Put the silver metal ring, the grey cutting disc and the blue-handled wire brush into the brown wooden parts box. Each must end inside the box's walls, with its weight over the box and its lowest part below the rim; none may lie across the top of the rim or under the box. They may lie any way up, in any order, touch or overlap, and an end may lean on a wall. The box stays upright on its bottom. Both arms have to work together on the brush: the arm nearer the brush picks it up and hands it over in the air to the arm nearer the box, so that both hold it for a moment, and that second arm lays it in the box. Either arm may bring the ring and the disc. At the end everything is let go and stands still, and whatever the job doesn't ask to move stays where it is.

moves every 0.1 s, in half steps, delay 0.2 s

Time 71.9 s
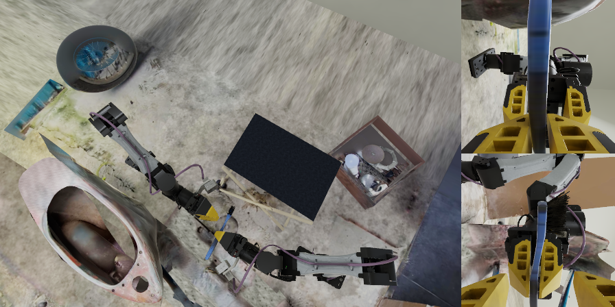C570 R489741287585496448497400502049 L491742272414506550491400496011

R462542526510498510500 L637628445540490407490
R476550518510496510500 L640638449547484404490
R490550507510498510500 L640634453554472406490
R495548504510498510500 L641626460558464411490
R498540501509498508500 L640606463558452415490
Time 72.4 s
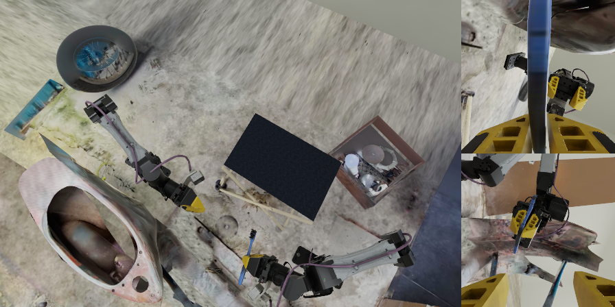C570 R479740292585495448496400503049 L513751254414531539457413476011

R498536501508498507500 L638592463556442419490
R498532501506500505500 L638572467555436420490
R498532501505500506500 L642564472553432421490
R498532501505500506500 L648556473555432417490
R498532501505500506500 L651550477557434416490
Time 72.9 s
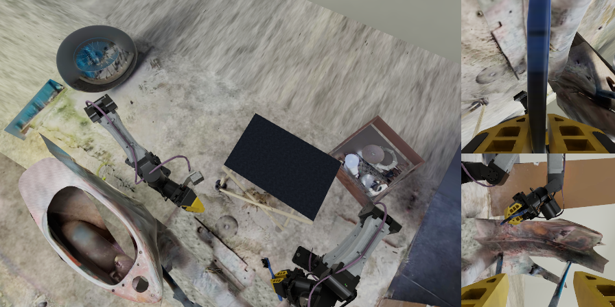C570 R479742293586497449498400501049 L536766237423562515447450431011

R498530501505500506500 L658542480556438422490
R498530501505500506500 L662536482555442427490
R498528501504500505500 L672530494551440438490
R497524500 L670522506546440448490
R497522500 L662512537534432459490
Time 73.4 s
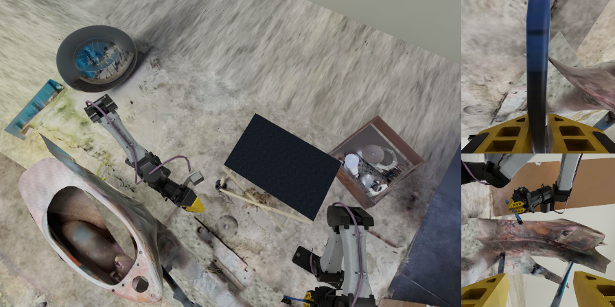C570 R479743293586498449498400501049 L562773222450587501477488403011

R497518500 L649504560526428468490
R500518500 L625496591522422473490
R500518500 L606492605521420479490
R500518500 L583492625528418484490
R500518500 L569492636533418490490
